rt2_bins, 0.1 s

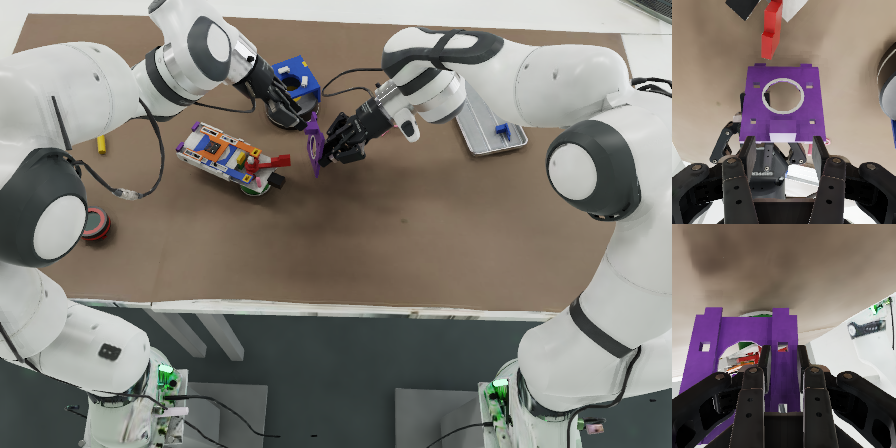R 442 37 92, -37 76 -54, -93 -28 24, 25. L 487 89 170, -4 -59 -80, 93 27 -24, 52. Camera -181 9 1031, 44 0 -90, 3 -100 2

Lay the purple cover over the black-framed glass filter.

0 128 128 128 128 128 128 255 128 126 125 129 129 127 105
